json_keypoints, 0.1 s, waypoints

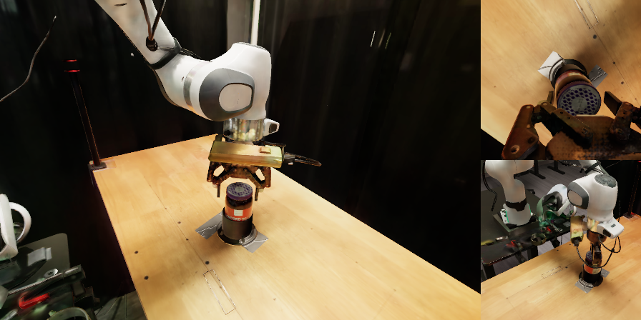R 575 87 109, -4 0 -100, -82 57 3, 89. Camera 307 -314 472, 50 73 -47, 84 -54 5
{"arm": {"points": [580.4, 87.0, 229.3, 619.8, 55.9, 107.5, 530.9, 118.4, 111.2]}}

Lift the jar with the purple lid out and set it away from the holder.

{"arm": {"points": [579.1, 86.2, 209.7, 621.6, 55.2, 89.0, 533.1, 117.0, 90.3]}}
